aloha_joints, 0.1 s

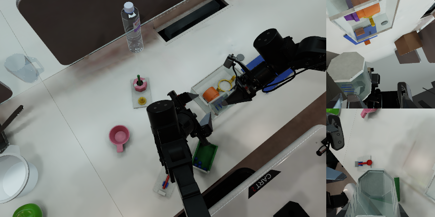R joints 28 93 75 -35 -39 24, 312 -15 181, 9 78 -62, 33 -61 -72, 46. L joints -18 85 64 -20 47 -117, 336 64 199, 23 -85 -47, 92 4 38, 59. Camera 206 291 772, 30 -21 -93, -57 -82 0
[-0.314, 1.492, 1.116, -0.357, 0.820, -2.049, 0.67, 0.482, 1.619, 1.317, -0.611, -0.678, 0.425, 0.52]

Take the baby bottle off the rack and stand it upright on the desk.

[-0.239, 1.348, 1.037, -0.481, 0.714, -1.764, 0.68, 0.627, 1.671, 1.388, -0.882, -0.413, 0.313, 0.36]
